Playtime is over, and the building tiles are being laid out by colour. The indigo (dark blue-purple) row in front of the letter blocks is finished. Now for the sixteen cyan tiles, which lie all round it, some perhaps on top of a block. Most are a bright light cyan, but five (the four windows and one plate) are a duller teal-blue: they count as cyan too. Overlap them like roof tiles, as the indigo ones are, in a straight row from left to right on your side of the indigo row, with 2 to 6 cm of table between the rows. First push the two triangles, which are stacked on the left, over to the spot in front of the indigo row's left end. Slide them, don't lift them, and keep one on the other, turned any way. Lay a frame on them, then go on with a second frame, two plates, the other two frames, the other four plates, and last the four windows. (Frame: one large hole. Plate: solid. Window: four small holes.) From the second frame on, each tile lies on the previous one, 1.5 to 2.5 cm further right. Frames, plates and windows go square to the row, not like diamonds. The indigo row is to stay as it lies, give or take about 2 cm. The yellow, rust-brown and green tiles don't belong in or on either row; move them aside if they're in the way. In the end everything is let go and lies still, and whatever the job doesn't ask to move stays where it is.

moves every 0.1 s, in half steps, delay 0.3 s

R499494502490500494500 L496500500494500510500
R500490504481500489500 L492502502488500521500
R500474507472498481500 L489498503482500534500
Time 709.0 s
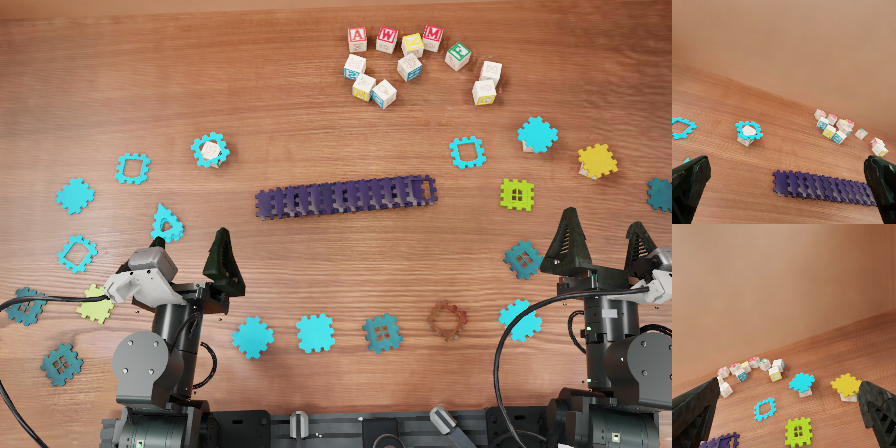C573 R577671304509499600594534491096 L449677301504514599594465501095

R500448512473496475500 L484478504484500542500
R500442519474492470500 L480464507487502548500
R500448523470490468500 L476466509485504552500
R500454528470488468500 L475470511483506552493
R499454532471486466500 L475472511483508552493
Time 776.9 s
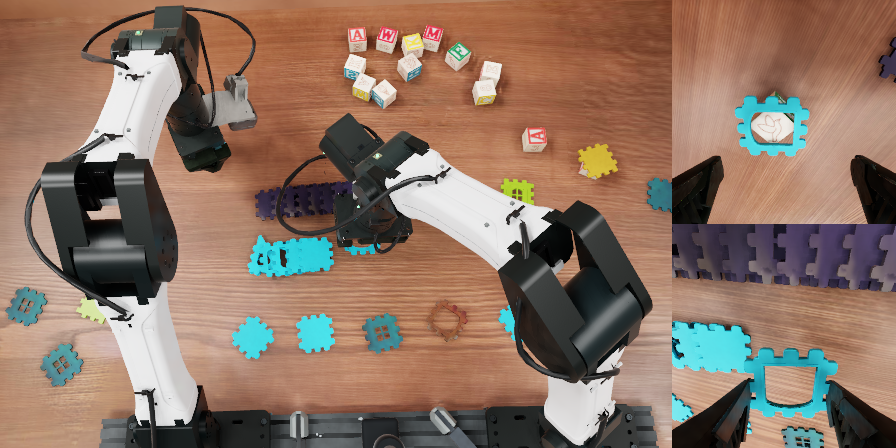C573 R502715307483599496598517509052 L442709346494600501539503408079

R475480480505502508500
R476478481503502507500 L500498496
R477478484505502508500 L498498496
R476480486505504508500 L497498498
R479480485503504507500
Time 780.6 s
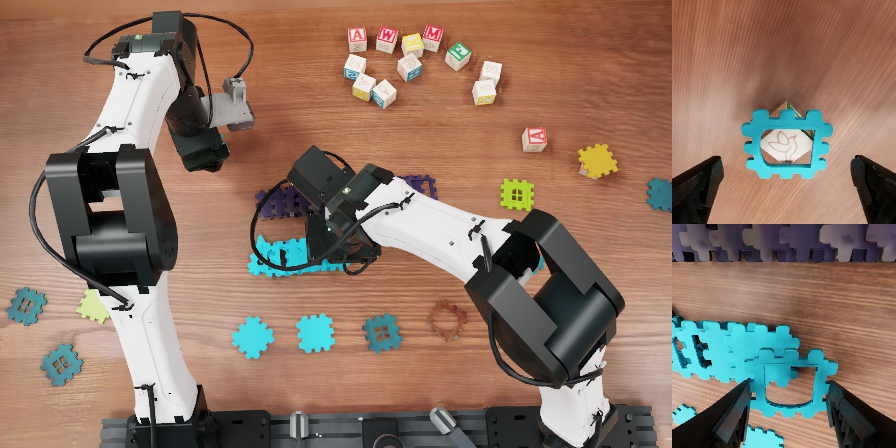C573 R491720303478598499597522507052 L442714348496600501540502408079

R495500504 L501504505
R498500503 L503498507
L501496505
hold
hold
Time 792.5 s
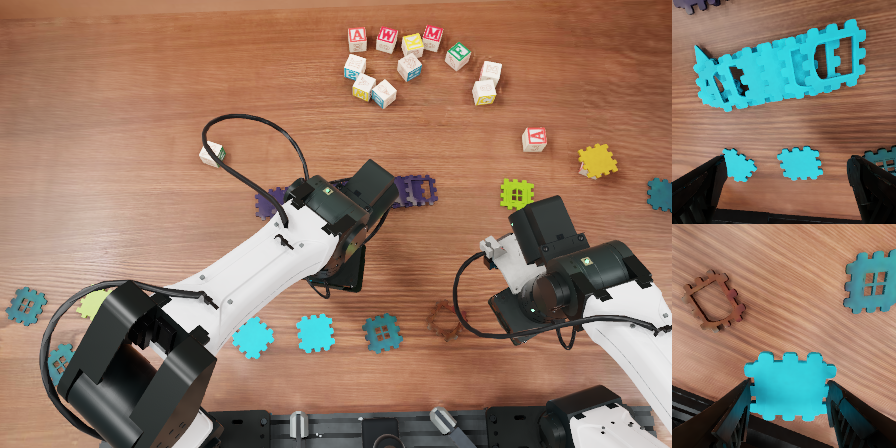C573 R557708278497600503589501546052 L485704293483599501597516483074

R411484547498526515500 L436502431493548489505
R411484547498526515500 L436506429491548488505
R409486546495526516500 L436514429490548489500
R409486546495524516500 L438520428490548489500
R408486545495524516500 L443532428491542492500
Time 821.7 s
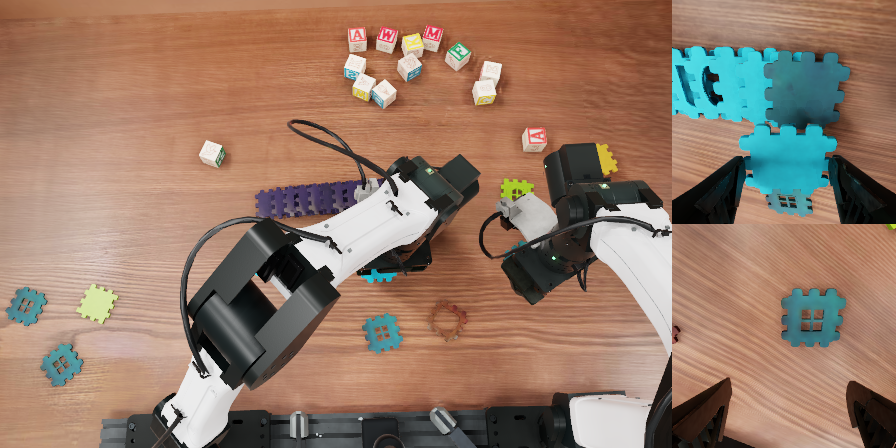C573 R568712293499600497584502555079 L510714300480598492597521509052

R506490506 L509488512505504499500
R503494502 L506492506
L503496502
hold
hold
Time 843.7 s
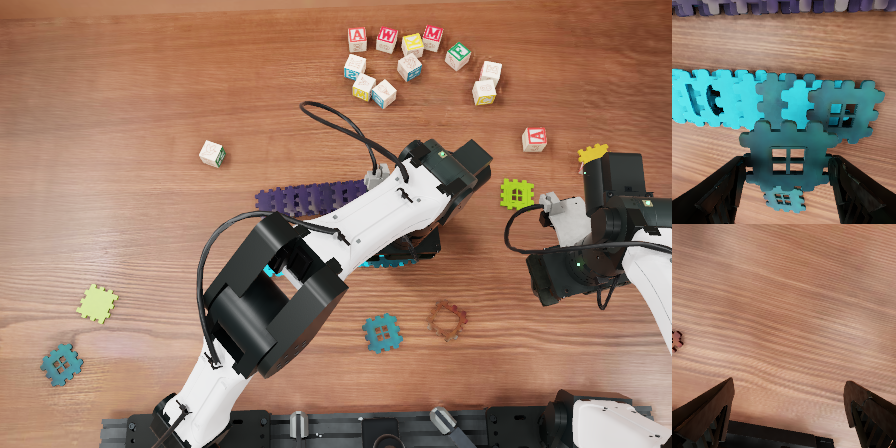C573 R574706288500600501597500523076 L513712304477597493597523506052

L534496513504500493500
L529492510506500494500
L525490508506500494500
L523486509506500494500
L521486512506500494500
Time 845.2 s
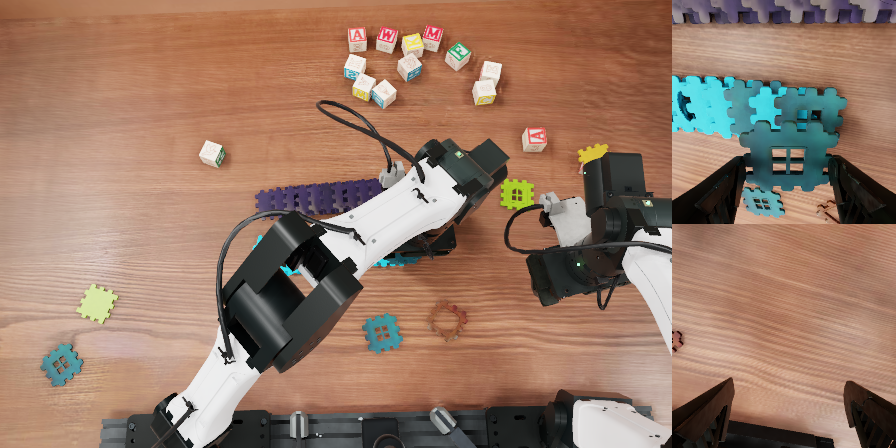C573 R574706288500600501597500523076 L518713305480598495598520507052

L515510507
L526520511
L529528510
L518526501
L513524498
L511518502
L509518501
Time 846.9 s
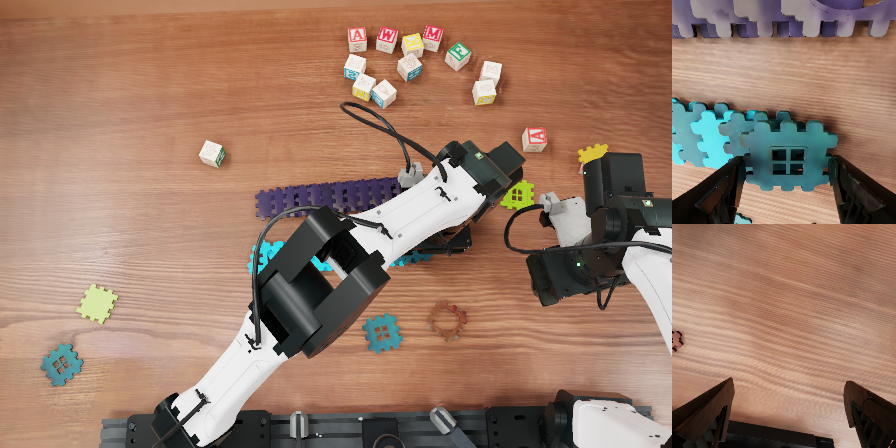C573 R574706288500600501597500523076 L525720308480598494598521505052

L501508498
L500504500
hold
hold
hold
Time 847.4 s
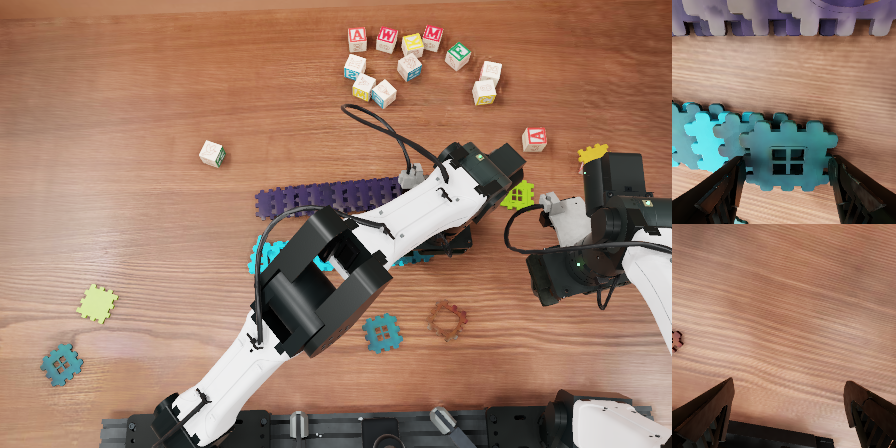C573 R574706288500600501597500523076 L526721308480598494598521506052

L500500500500500500518
L500500500500500500518
L500500500500500500511
hold
hold
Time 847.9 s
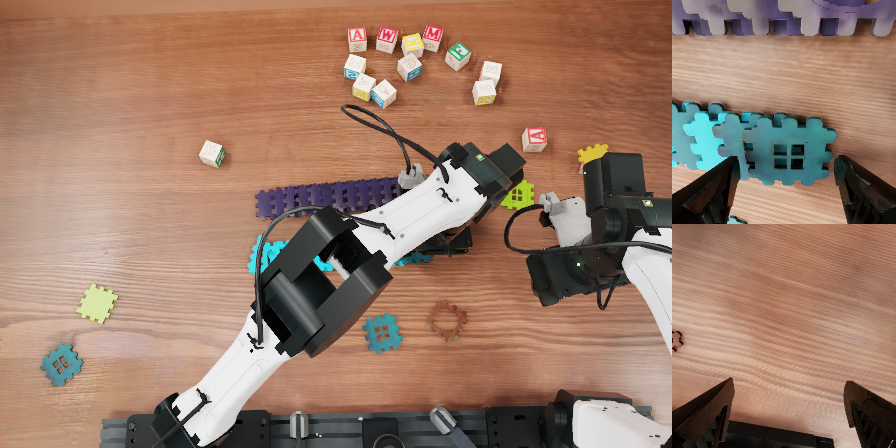C573 R574706288500600501597500523076 L526721308480598494598521507068

hold
L502482504504500498506
L508466507507500492506
L501440503507498492500
L495412497506498494500
R479500492 L479394492507498492500
R457500486 L470388491509496489500
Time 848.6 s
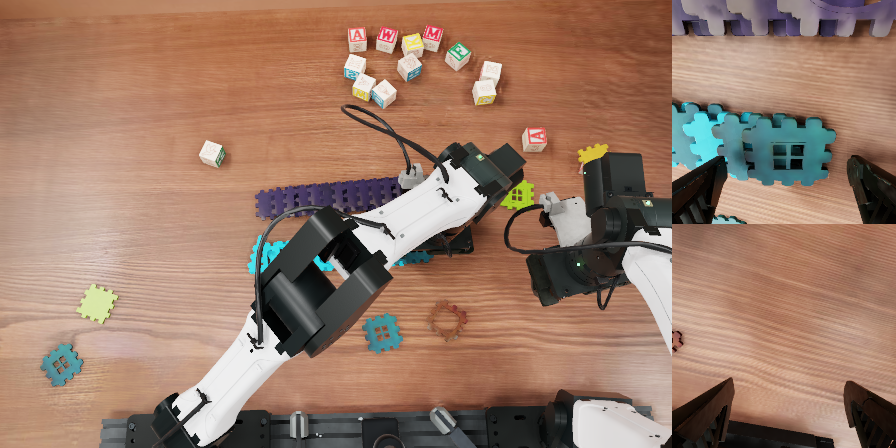C573 R574706288500600501597500523076 L526721308480598495598520507074

R438498479 L448408483509494489500
R427498477 L424438468503492495500
R425498474500506500500 L408468466501490498500
R424500471498510499500 L405480471501486498500
R426500472498512499500 L404482470501484498500
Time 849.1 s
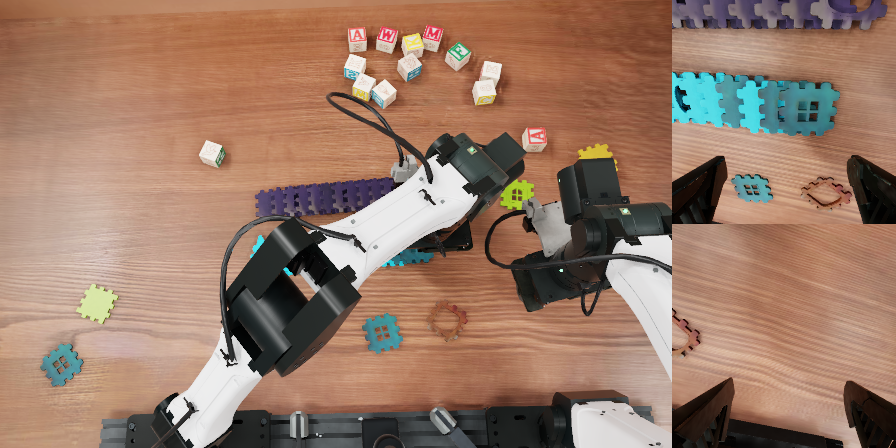C573 R565706286500600501596500527076 L520706304483599497598517508074

R427498470500512500500 L405482471500484496500
R429498471500514500500 L406482469500484496500
R429498471500514500500 L407484468502484497500
R427498475500514500500 L408486466502486497500
R423498477500512500500 L407488465502486497500
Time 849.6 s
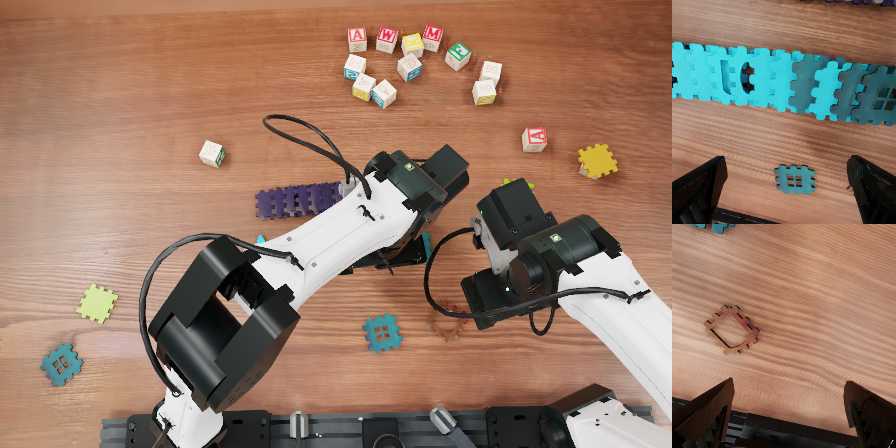C573 R549706280499600501596500529076 L503705298485599496597516517074

R420498482501512498500 L406490467500486496500
R414494488503512502500 L407492465500486496500
R412498491505512503500 L409494464500488496500
R412502491505512503500 L410496463500490496500
R413512490503510502500 L410496463502492497500
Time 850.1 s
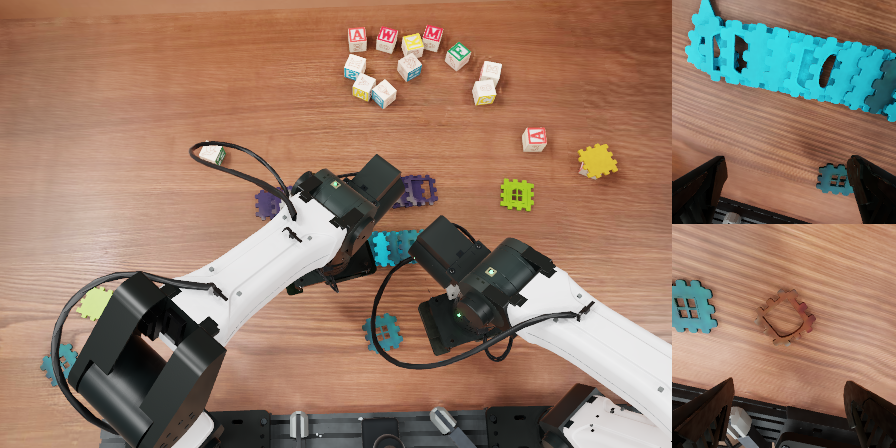C573 R537707273502600498596499528076 L488704293487599495595514527074

R416522489503510502500 L412498461502492497500
R439514496503510502500 L412498461500492496500
R464502502503508502500 L412500461499494497500
R476492509504506505500 L413504459499494497500
R476492509506504506500 L413504455499496497500
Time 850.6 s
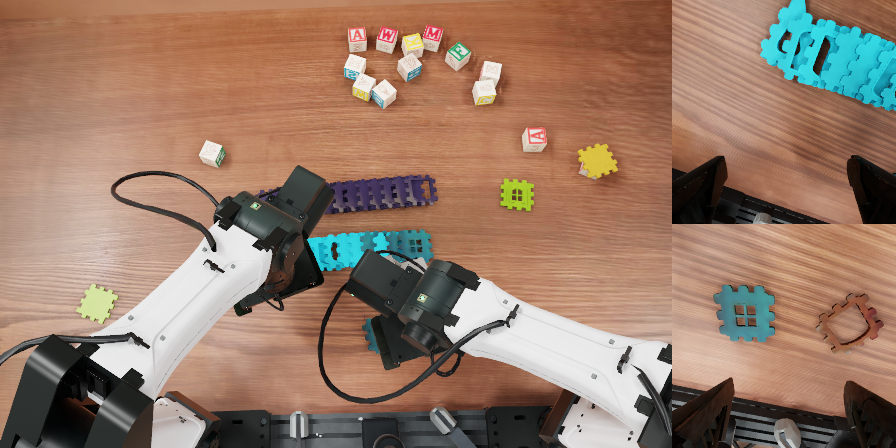C573 R522711269502600498596498526076 L471703288491599495592511538074

R476492509504502505500 L414504453499496497500
R479492508504500505500 L417504452497496498500
R483494509 L418506451497498498500
R491498504 L419508452497500498500
R496500502 L422508451497500498500
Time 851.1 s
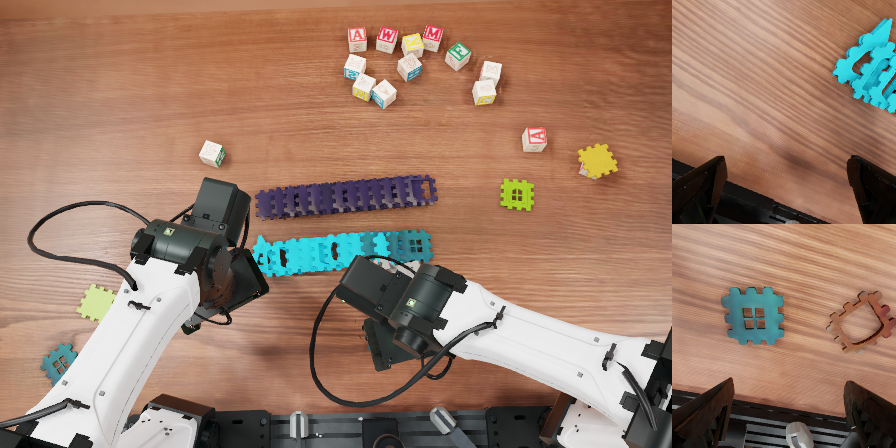C573 R519711269501600499597499523076 L452702283494600497587507549074

L425510450496502495500
L426510449496502495505
L429510448496504495505
L432510450498504496500
L435510449499504495500
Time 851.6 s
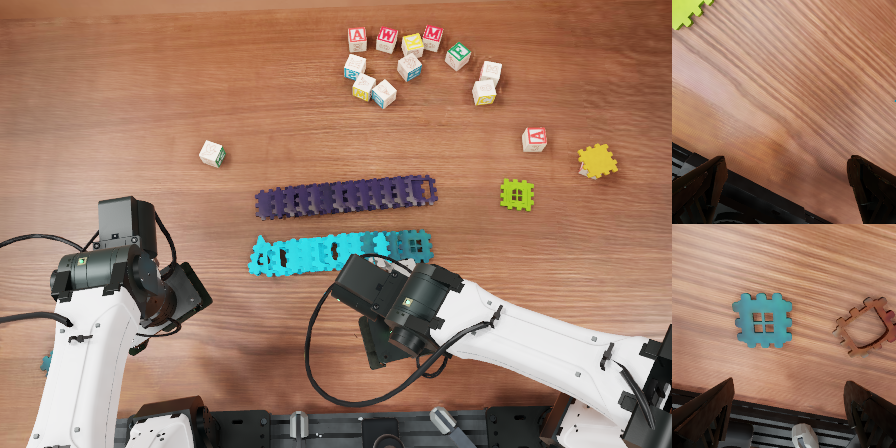C573 R518711269500600500597500523076 L433702277495600497581506559077

L437510450497504493500
L435510456497506493500
L433508464500506496500
L426500472504506498500
L449494484504508500500
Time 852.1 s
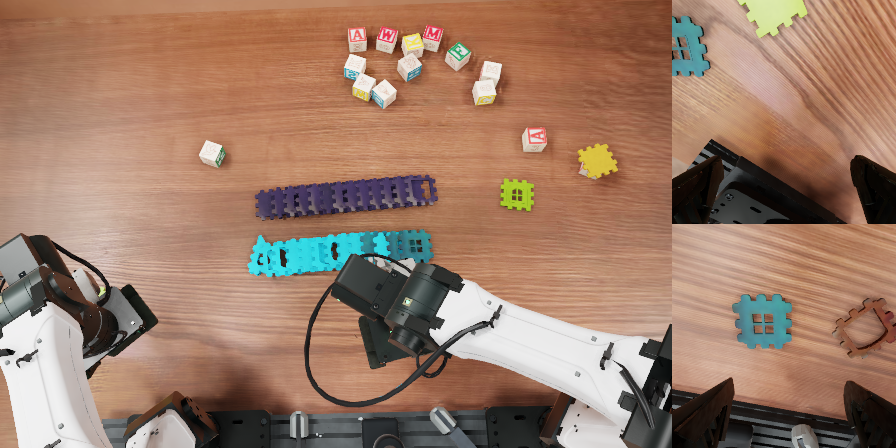C573 R518711269500600500597500523076 L417703268499600493575505566079

L454500487504510500500
L457504486504508500500
L454506484
L471502490504506500500
L475502492504506500500
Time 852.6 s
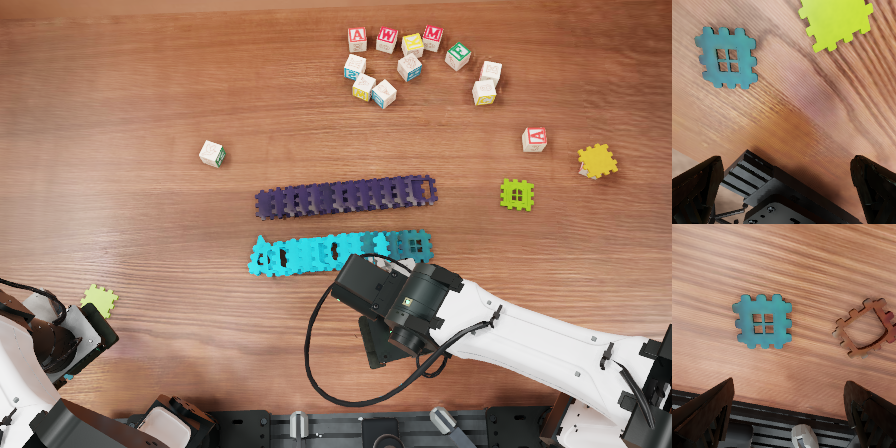C573 R518711269500600500597500523076 L405705263501600494574504567079

L476504493504504500500
L476506493
L481504493
L483502494
L483502494
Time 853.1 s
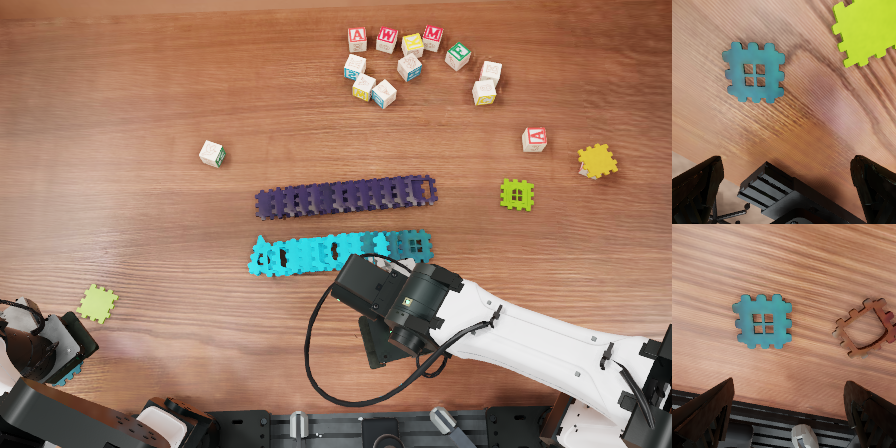C573 R518711269500600500597500523076 L400707261502600494575503567079

L483502494
L483502494
L488500497
L492496498
L494494499
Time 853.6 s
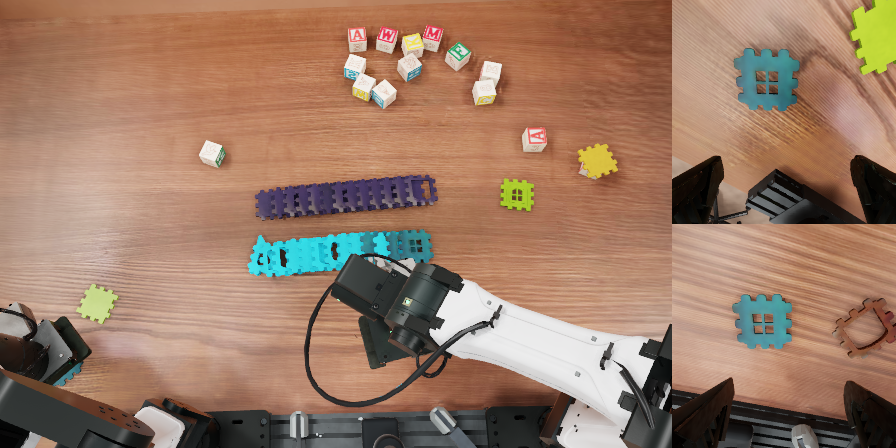C573 R518711269500600500597500523076 L397709260502600494575503566079

L496494500
L496494500
L496494500
L496494500
L497494501
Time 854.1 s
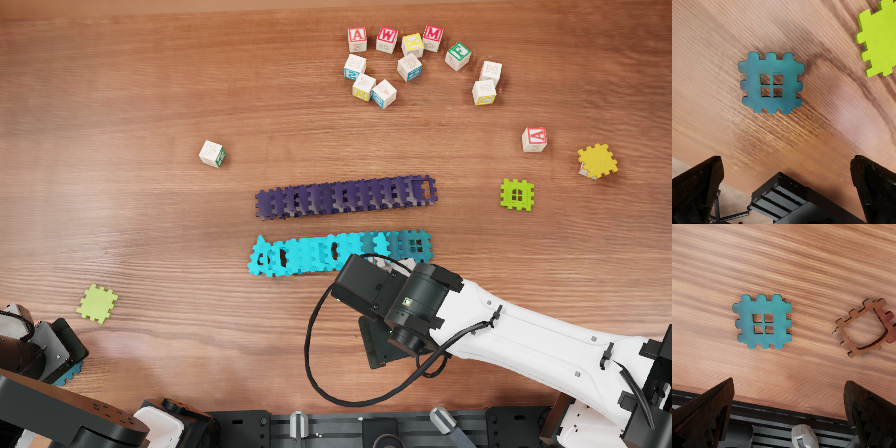C573 R518711269500600500597500523076 L397709260502600494575503566079

L497496501
L499496502
hold
hold
hold
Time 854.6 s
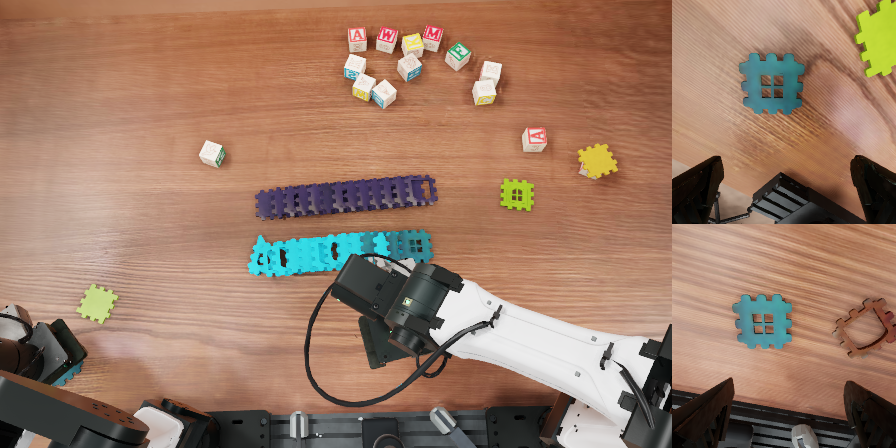C573 R518711269500600500597500523076 L396709260502600495576502565079

hold
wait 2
R486524508
R476542513501496498500
R477552512
R488534504
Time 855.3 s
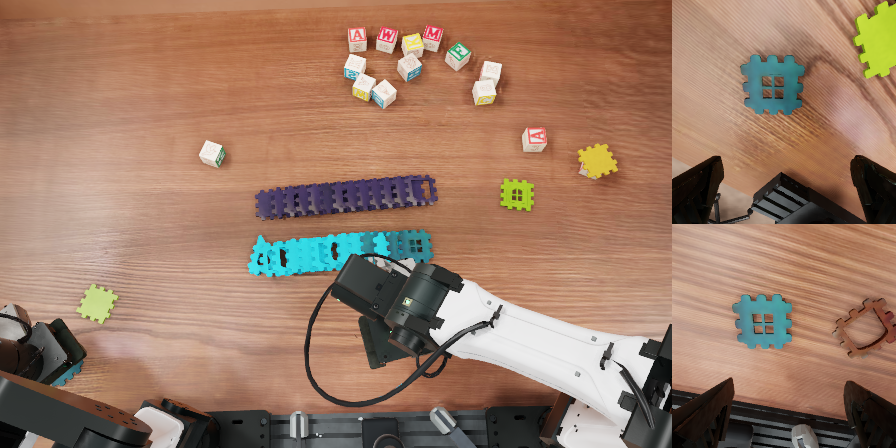C573 R517712270499600501597501523076 L396708260501600495576502565079

R489526503
R488524504
R489528503500494500500
R493524500
R497518498
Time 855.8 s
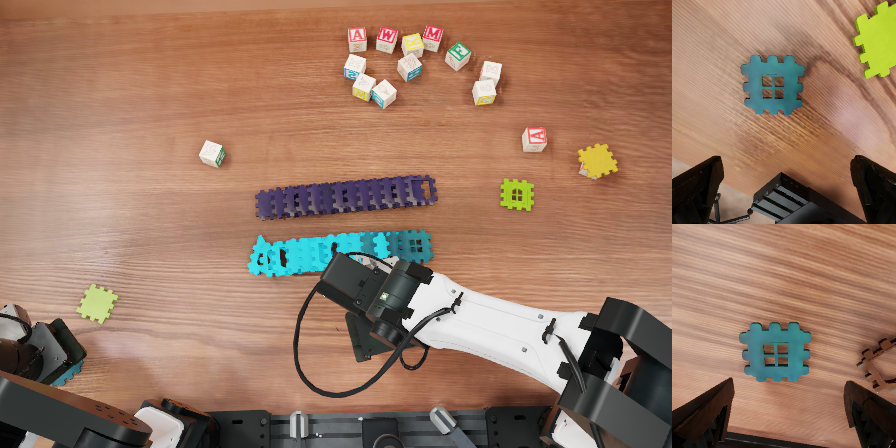C573 R513720273500600500597500523076 L396708260501600495576502565079

R500516496
R498518496
R498520496
R501516494
R501512494
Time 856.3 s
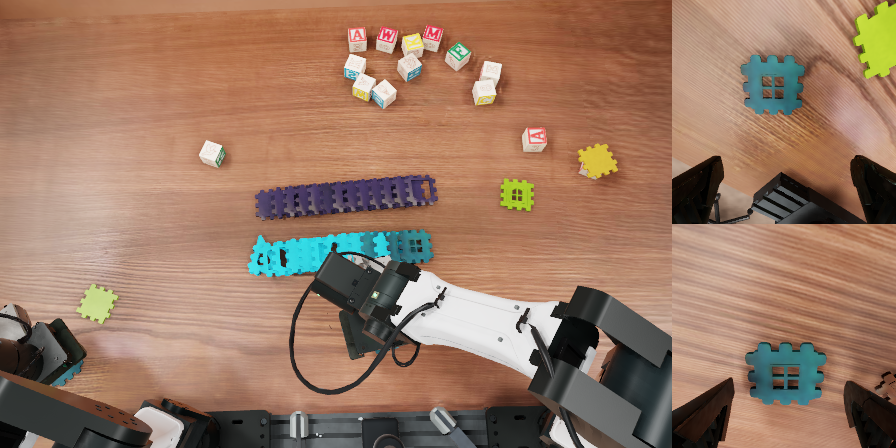C573 R511724274499600501597500524076 L396708260501600495576502565079

R501512494
R501512494
R504508493
R505506491
R504504493
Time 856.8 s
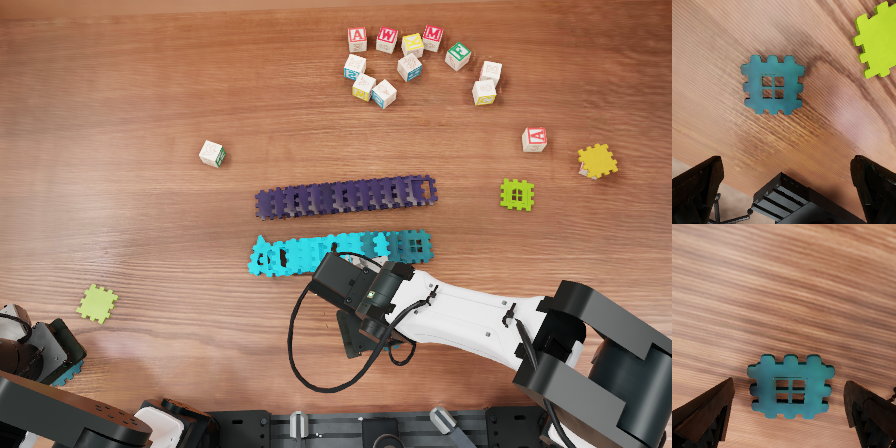C573 R511726274499600501597500524076 L396708260501600495576502565079

R504504493
R504504493
R504504493
R504504493
R506504494
R507504497
R507504497
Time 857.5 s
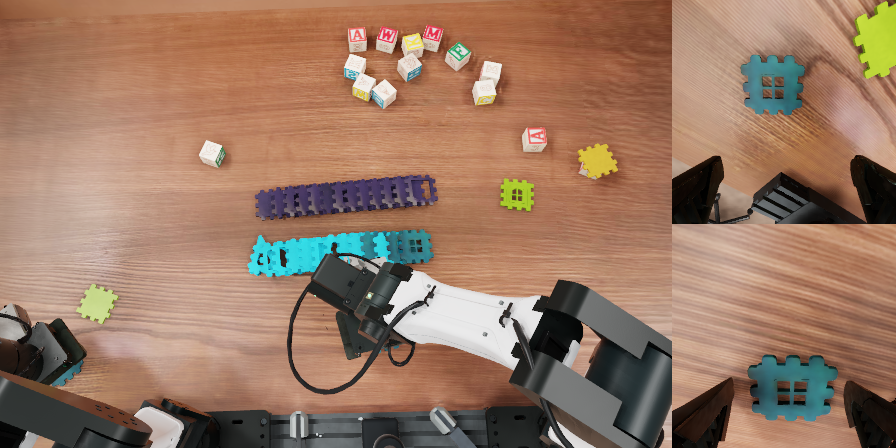C573 R510726274500600501597500526076 L396708260501600495576502565079

R507504497
R507504497
R507504497
R504502498
R504502498
R504502498498500499472
R504502498498500499472
R504502498498500499486
